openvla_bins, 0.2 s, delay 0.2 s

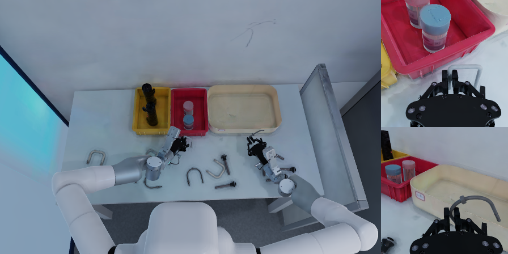R 267 55 1237, -47 -76 45, 86 -50 5, 7. L -34 59 1306, 45 -43 78, 88 38 -30, 6. Camera 1262, 0 -43 -90

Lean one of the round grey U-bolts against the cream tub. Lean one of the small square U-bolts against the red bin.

135 127 130 115 119 150 0 123 129 125 138 124 116 0
